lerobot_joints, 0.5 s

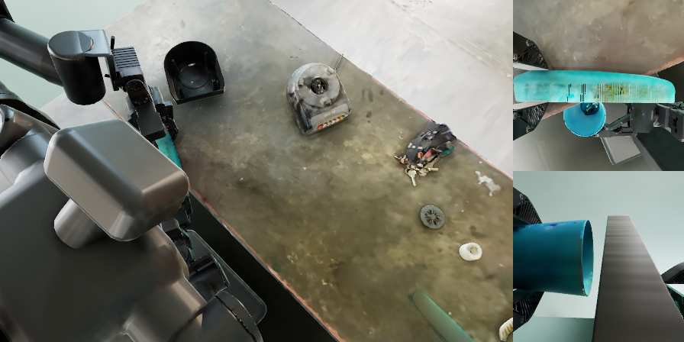R joints 1 -13 72 -67 4 -38 -10, 151 219 -149, 44 90 -1, 90 -44 0, 67. L joints 72 89 64 -162 1 47 -77, 216 234 18, -5 -11 -99, -92 39 1, 38. Camera 94 -235 845, 26 26 -93, 70 -71 0
{"right_j1.pos": 1.1, "right_j2.pos": -12.9, "right_j3.pos": 71.6, "right_j4.pos": -67.0, "right_j5.pos": 4.3, "right_j6.pos": -38.2, "right_j7.pos": -9.6, "right_grip.pos": 65, "left_j1.pos": 72.3, "left_j2.pos": 88.6, "left_j3.pos": 63.5, "left_j4.pos": -161.6, "left_j5.pos": 1.3, "left_j6.pos": 47.1, "left_j7.pos": -76.7, "left_grip.pos": 37}

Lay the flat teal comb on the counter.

{"right_j1.pos": 2.6, "right_j2.pos": -15.5, "right_j3.pos": 71.8, "right_j4.pos": -68.7, "right_j5.pos": 4.8, "right_j6.pos": -39.5, "right_j7.pos": -10.4, "right_grip.pos": 25, "left_j1.pos": 71.0, "left_j2.pos": 93.7, "left_j3.pos": 65.4, "left_j4.pos": -162.1, "left_j5.pos": 9.5, "left_j6.pos": 58.0, "left_j7.pos": -70.6, "left_grip.pos": 0}
